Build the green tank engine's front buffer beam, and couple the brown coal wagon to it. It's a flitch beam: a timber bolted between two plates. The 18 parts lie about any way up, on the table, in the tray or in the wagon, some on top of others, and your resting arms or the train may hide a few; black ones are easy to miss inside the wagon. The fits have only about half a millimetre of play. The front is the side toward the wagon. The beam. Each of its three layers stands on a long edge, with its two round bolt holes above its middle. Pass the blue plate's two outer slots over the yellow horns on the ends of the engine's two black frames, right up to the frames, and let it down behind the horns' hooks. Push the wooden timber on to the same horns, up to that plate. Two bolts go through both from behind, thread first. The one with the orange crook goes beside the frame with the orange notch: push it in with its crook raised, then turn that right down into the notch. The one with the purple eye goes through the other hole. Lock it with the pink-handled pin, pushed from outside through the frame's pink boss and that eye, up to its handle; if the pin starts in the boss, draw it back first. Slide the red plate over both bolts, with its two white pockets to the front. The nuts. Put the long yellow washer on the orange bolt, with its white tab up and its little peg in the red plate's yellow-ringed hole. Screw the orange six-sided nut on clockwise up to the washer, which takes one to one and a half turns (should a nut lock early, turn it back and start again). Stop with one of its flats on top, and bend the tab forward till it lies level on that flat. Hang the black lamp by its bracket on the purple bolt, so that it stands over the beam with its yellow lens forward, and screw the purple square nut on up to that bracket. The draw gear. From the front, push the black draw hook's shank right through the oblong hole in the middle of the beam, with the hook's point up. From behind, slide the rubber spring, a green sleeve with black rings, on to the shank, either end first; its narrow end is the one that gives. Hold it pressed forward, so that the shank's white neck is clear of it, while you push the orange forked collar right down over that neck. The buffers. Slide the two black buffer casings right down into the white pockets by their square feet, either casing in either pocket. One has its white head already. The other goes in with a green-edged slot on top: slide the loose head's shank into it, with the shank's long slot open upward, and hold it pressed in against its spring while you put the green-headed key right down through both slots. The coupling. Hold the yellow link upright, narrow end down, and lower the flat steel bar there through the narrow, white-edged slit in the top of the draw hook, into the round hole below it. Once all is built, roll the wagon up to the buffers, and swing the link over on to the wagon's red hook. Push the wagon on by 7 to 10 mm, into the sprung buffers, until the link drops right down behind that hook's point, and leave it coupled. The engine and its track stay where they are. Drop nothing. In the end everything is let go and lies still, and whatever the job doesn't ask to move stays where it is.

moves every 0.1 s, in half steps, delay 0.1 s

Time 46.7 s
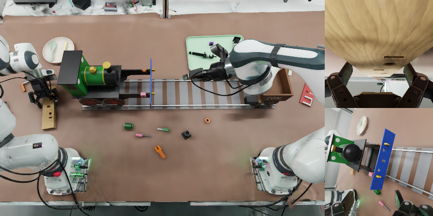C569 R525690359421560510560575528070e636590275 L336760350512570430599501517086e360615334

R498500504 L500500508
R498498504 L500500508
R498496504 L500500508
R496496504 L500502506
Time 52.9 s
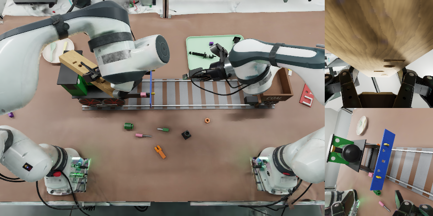C569 R525690359421560510560575528070e636590276 L435659349424561522446461425065e388591280

L630558547476556544490
L626564545476552546490
L624570543478550546490
L620576541478546546490
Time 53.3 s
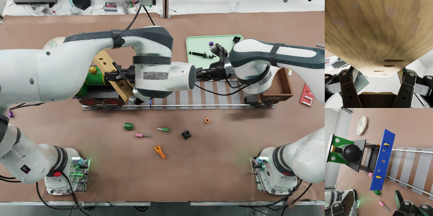C569 R525690359421560510560575528070e636590276 L451669355420548536440440447065e403598295

L620578541478542544490
L616582539480538544490
L614582539480536544490
L608586537482534546490
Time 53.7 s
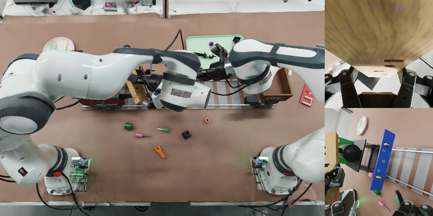C569 R525690359421560510560575528070e636590276 L464681359420537547445424465065e418609306

L606588537482532546490
L602590537484530546490
L602592535484528546490
L600592535486524546490
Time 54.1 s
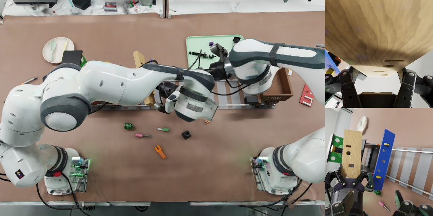C569 R525690359421560510560575528070e636590276 L478699365421523557462409484065e434628310

L598594533486522546490
L594594533488520544490
L592596531488520544490
L574582527490518538490
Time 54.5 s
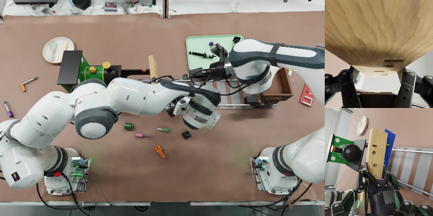C569 R525690359421560510560575528070e636590276 L488714370424513563479402494065e445645309

L564586525488516530490
L546588524484516516490
L534590524480516508490
L522586524478516500490
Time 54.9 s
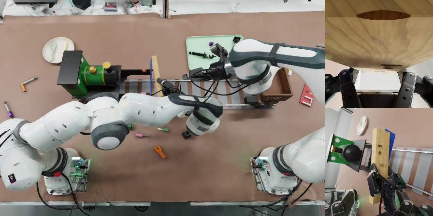C569 R525690359421560510560575528070e636590276 L492717371424494564500400491065e451661304

L512584526476516498490
L512584526476516496490
L512584526476516496490
L512584526476516496490
L512584526476516496490
L512584526476516496490
L512584526476516496490
L512584526476516496490
L512584526476516496490
L510584528474518494490
L510584530474520494490
L508584532472524492490
